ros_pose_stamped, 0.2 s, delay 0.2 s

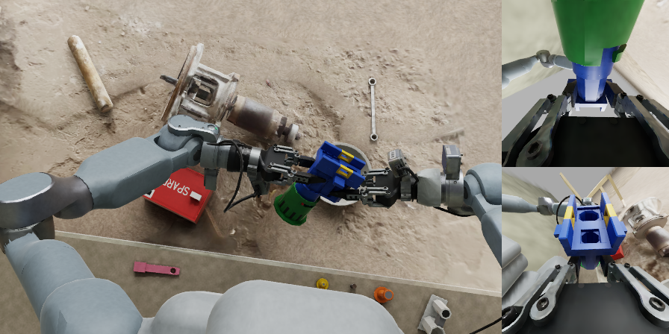R 326 -101 386, -10 97 -23, 75 -7 -65, 34. L 349 -66 408, -8 -100 4, 75 -8 -65, 44. Camera 100 44 1551, 21 3 -98, 14 -99 0
right_pose: {position: {x: 0.3264, y: -0.1010, z: 0.3860}, orientation: {x: -0.699, y: -0.355, z: -0.221, w: 0.580}}
right_gripper: {position: 0.0340}
left_pose: {position: {x: 0.3489, y: -0.0656, z: 0.4082}, orientation: {x: 0.313, y: 0.619, z: -0.666, w: 0.276}}
left_gripper: {position: 0.0440}

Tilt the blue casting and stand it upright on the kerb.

right_pose: {position: {x: 0.3263, y: -0.1010, z: 0.3852}, orientation: {x: -0.699, y: -0.356, z: -0.221, w: 0.580}}
right_gripper: {position: 0.0552}
left_pose: {position: {x: 0.3488, y: -0.0655, z: 0.4086}, orientation: {x: 0.313, y: 0.619, z: -0.665, w: 0.276}}
left_gripper: {position: 0.0000}
